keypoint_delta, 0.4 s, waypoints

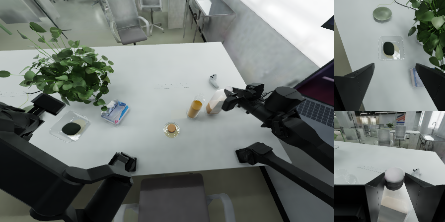R 303 373 310, -37 27 89, 92 0 39, 30. L -439 320 119, -55 78 29, 43 -3 90, 78. Camera 603, 0 88 47, 100 0 0

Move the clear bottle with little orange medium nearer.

R495507492518500507463500486 L500499501498503494503502502
